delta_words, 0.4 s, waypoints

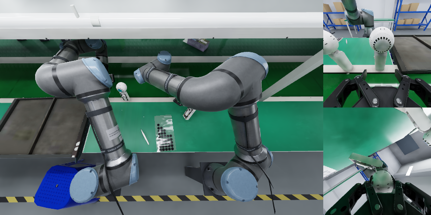R 180 598 320, 65 12 -75, 66 -57 48, 58. L -411 680 483, 0 56 -83, -100 0 -1, 88. Camera 748, 0 90 44, 100 0 0

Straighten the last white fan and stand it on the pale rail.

R left 10 down 31 near 34 tipaway 31 cw 6 tipright 39 close 40 L up 3 away 26 close 1
